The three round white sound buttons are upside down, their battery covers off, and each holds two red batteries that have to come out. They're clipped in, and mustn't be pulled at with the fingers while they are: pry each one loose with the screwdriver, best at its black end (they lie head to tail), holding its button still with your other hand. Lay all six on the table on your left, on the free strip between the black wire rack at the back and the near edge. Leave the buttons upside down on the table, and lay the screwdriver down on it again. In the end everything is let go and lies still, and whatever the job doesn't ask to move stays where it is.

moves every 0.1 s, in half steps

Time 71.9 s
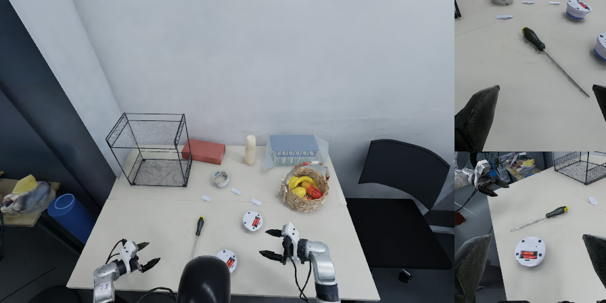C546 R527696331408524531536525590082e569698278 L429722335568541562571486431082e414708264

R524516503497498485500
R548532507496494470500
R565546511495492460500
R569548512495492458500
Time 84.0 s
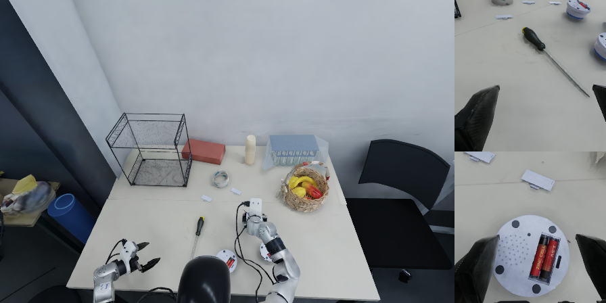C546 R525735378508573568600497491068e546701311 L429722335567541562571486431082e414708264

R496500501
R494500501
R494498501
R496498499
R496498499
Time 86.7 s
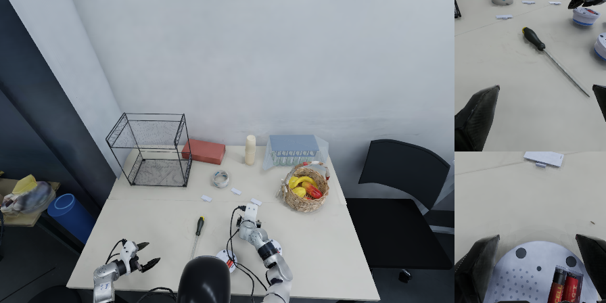C546 R520743376514574565597502477068e541708309 L429722335567541562571486431082e414708264

R477498464499518504500
R477500464499518504500
R477500464499518504500
R478500462499518504500
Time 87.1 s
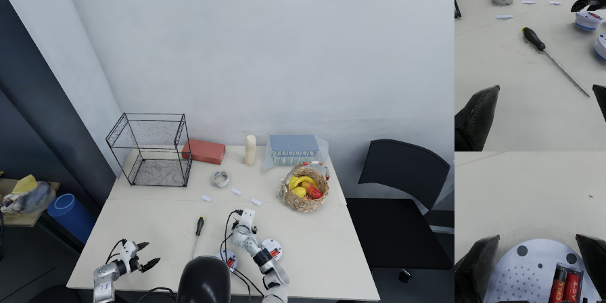C546 R516743370521575563594503465068e539713307 L429722335567541562571486431082e414708264

R482500463500518502500
R482500471500512502500
R486500478e487518487
R492498490e492510492
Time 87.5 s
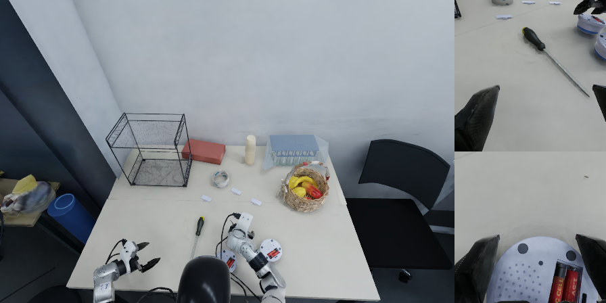C546 R513743366524575561591504459068e536715305 L429722335567541562571486431082e414708264

R498494498
R503490503
R503486505
R502474500505496497500
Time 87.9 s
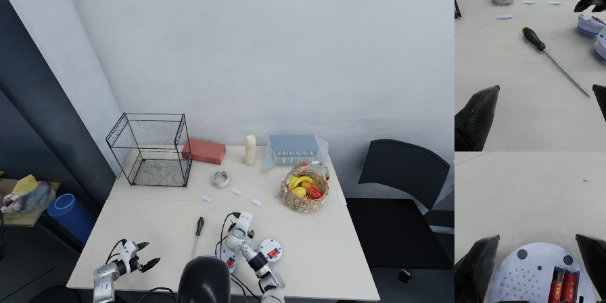C546 R514741366525574562591504459068e536715305 L429722335567541562571486431082e414708264

R499462496507492495500
R492454492518484492500
R488452491525478489500
R490470491520484492500
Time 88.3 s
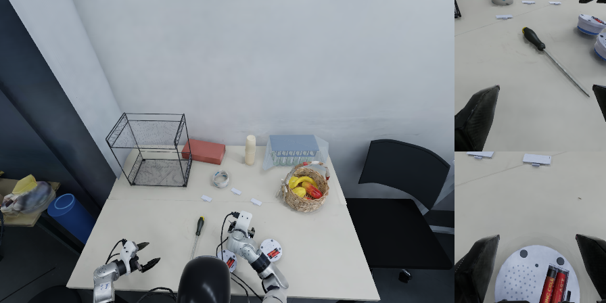C546 R513733366523567571594504466068e538715305 L429722335567541562571486431082e414708264

R493488494510492494500
R495500497
R498504498
R498502498
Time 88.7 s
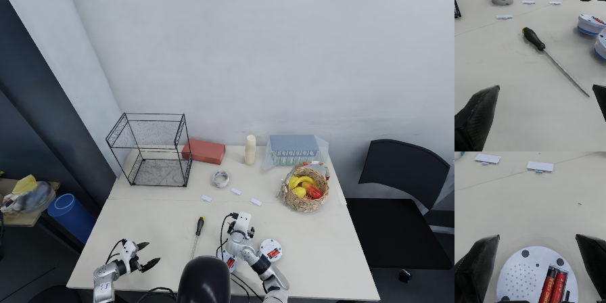C546 R513732365522564573595504468068e538715305 L429722335567541562571486431082e414708264

R498502498
R498502498
R498502498
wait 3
R448502486492494506488
R397504474487488513488
R364504469483482519482
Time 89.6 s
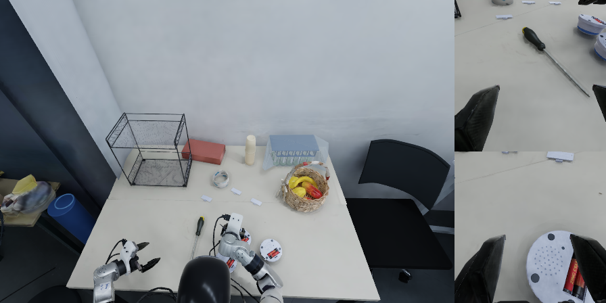C546 R501732363515568572596507473055e533715307 L429722335567541562571486431082e414708264

R417506477486492509487
R412506474484490509493e490432553
R393506467481490512487e468434552
R366518457472488516488
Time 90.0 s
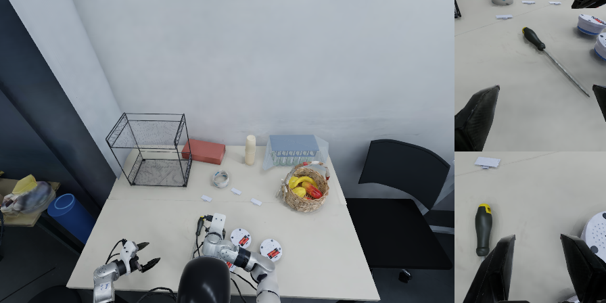C546 R482730358504573568597513481037e526707313 L429722335567541562571486431082e414708264

R383542457470490516481
R403536474478490514487e426510483
R440530486486496509493e447516480
R458518495492498506500
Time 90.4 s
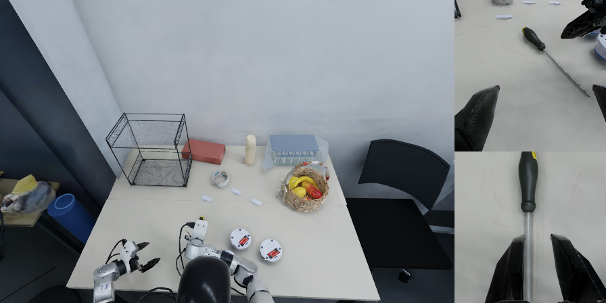C546 R465736352493581558597518486022e514708312 L429722335567541562571486431082e414708264

R490506508
R495502505
R499498504
R497496503
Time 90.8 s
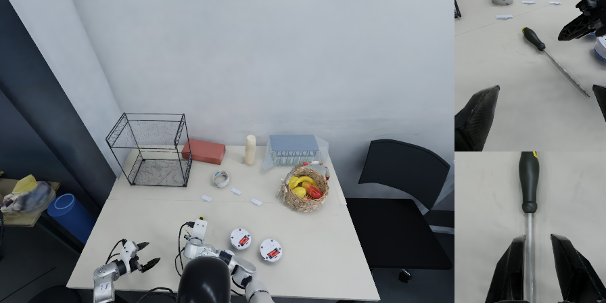C546 R464737352493582557597518485021e512708311 L429722335567541562571486431082e414708264

R498496502
R498496502
R500496502
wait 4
R494522501492496500500
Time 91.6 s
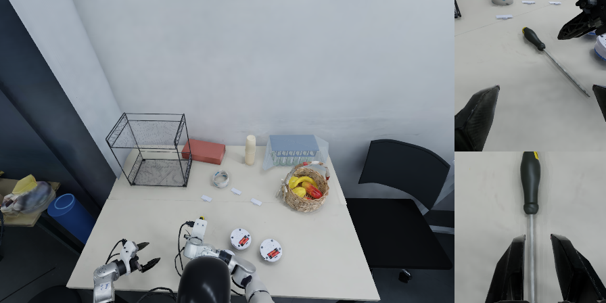C546 R464737353493582557597519485021e512708311 L429722335567541562571486431082e414708264

R487540501485494501500
R490538500485494501500
R490538498485494501500
R490534500487494501500e480508487
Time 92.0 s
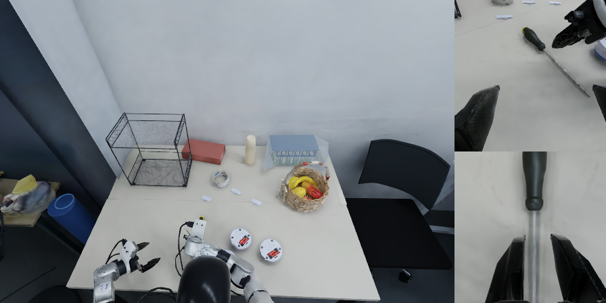C546 R462743353491586551598518487021e510708311 L429722335567541562571486431082e414708264

R488536497485496501500e475508484
R496530501490498500500
R503526505489498495500
R500522500489496493500
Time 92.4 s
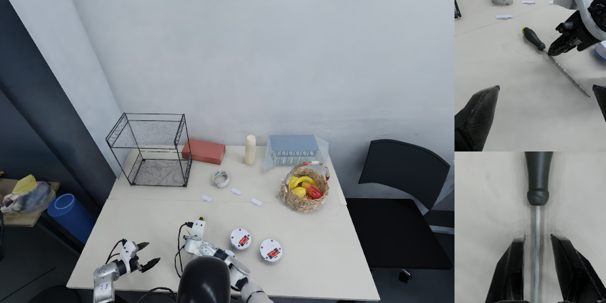C546 R461747353490589545598517488021e507707310 L429722335567541562571486431082e414708264

R497520497485496493500
R495522493485498494500
R497522493489498495500
R499524494492498498500
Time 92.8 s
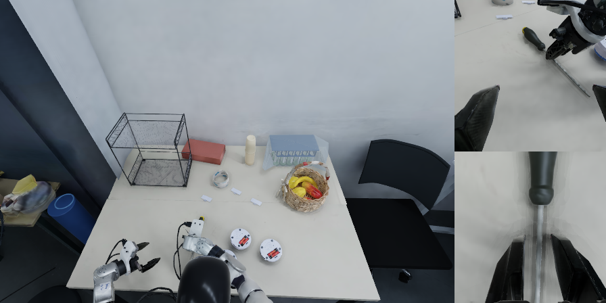C546 R460750353493591540598513488021e503704310 L429722335567541562571486431082e414708264

R499514496
R499510496e494506492
R501508494498500500479e494508492
R505508497498500498479
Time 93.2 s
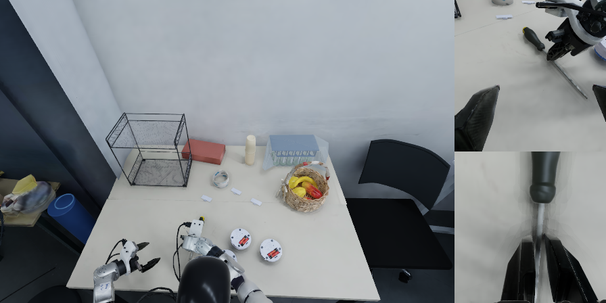C546 R459750353492592539598513488007e502703310 L429722335567541562571486431082e414708264

R503506497498500500492
R501506496
R503506497
R502506498
R502506498
R502506498
R502504498
R502504498
R502504498
R502504498
R502504498
R502504498
R502504498
R502504498
R500504498
R500504498
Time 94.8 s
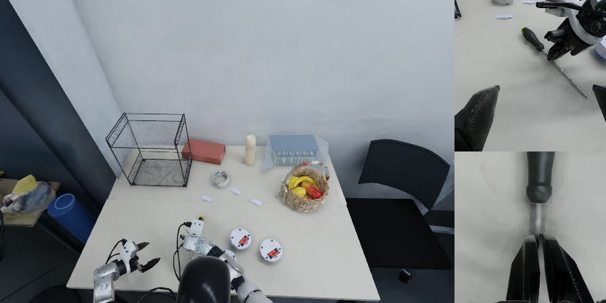C546 R459750353492592539598514488004e502704310 L429722335567541562571486431082e414708264

R502504498
R503504497
R503504497
R503496497
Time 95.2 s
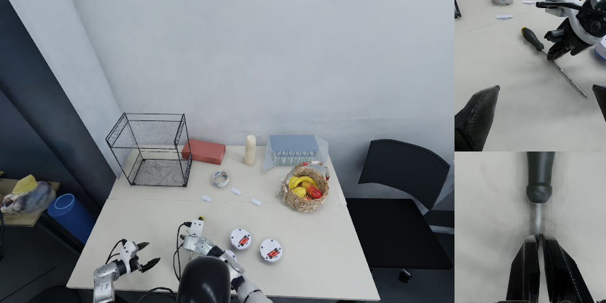C546 R459750353492592539598514488004e503704309 L429722335567541562571486431082e414708264

R502488498
R506466501512492503497
R507442506524486512497
R506420512539480517497
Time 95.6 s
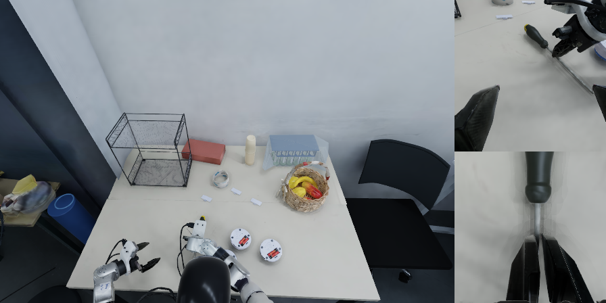C546 R463748353489590543599515493004e508709309 L429722335567541562571486431082e414708264

R497408512543474520497
R500410508543474520497
R501410504543476520497
R504416499543476520497e541522491
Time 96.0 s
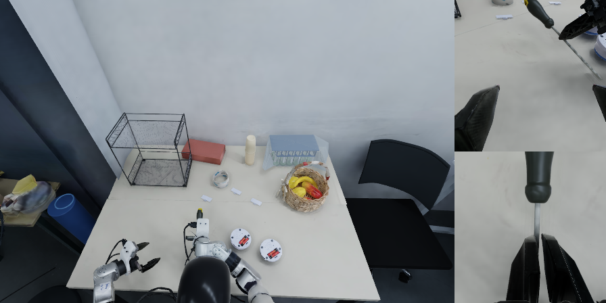C546 R465737353473577558596524512004e517714308 L429722335567541562571486431082e414708264

R506416499543478520497
R511418498543478520497
R516418500542480522497
R518424494542478522497
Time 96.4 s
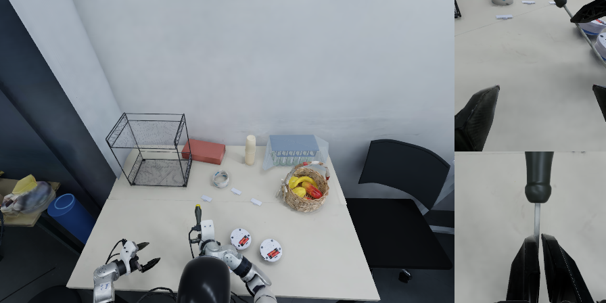C546 R467727352458560568591529531004e526717305 L429722335567541562571486431082e414708264

R520424492542480522497
R521424490542480522497
R525426489542480522497
R526430485542480522497
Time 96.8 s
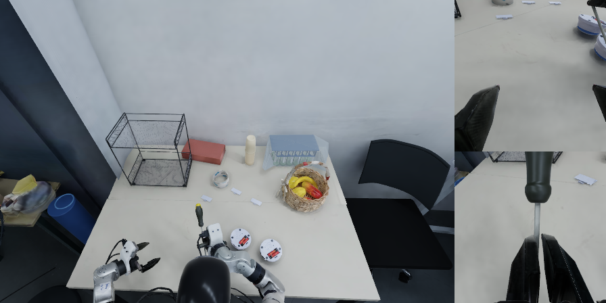C546 R472720349443541571582529549004e537719301 L429722335567541562571486431082e414708264

R528430486542482524497
R532432487544482524497
R536432486544482524497
R537436484546482523497 L556500498496506507489
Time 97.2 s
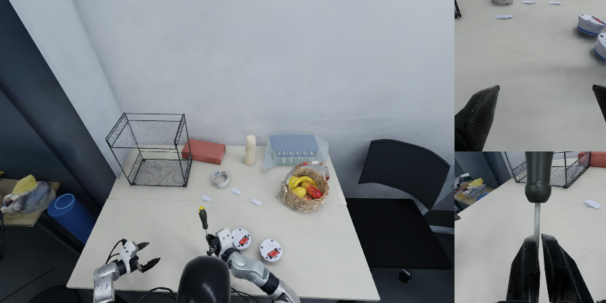C546 R477714345430520569571527565004e547719293 L430722335567541562571487431080e415708265

R539434482546482523497 L612502497495510513489
R543438481548482523497 L656502492490516516482
R546440480548482523497 L665506488488516518487
R548446480548482523497 L663508486487518520482
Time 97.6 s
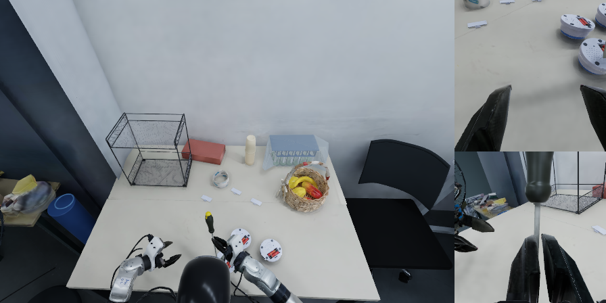C546 R483709340420497561559520578004e554719282 L455720336567548556567492426057e416711271

R552454481548484521497 L662516482483518521488
R556460480549484519497 L657530478481518522482
R556466478547484519497 L652542473478518526487e572516644
R556472480544486516497 L619580466477520528482e557508583
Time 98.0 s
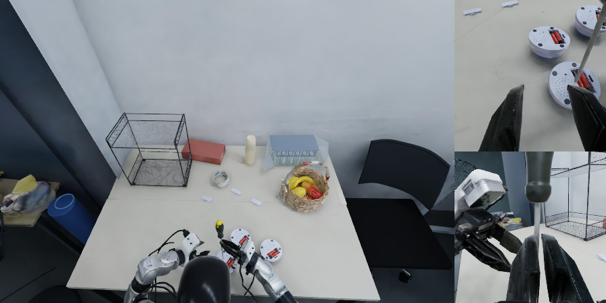C546 R491706336415475547547508588004e555719276 L482721336566558548561496421034e425716294

R552476481540488515497 L585602468478518526488
R540480487530492511497 L556582486489510514494
R530482493523496509497 L537554498495506511500
R519484498513500505497 L520524501499504506500e500494508
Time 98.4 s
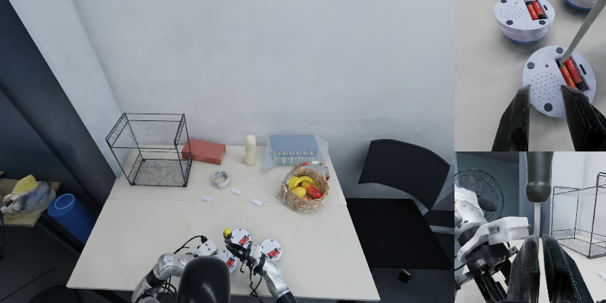C546 R496706333414465537540497592004e554720274 L491734333562568539557495418025e430718297

R514482503509504506497 L513510499e494490507
R512482503507504504497 L509502498
R511484505505504503497 L511498496
R509484504505504503497 L506498499
